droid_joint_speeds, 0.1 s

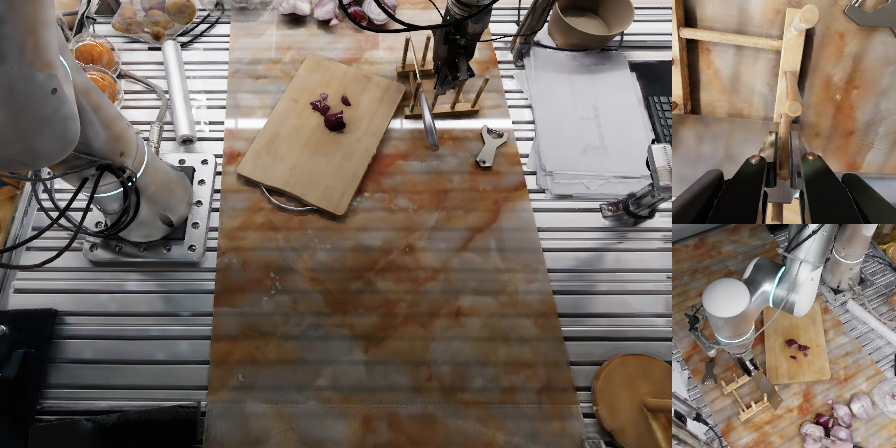R joints 22 -29 10 110 -6 49 22, 553 216 85, 1 0 -100, 22 -98 0, 10. Camera 360 -315 723, -1 36 -93, 100 1 -1

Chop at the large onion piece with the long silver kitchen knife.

[0.05, 0.00, -0.03, 0.01, -0.05, 0.01, 0.13, 0.70]
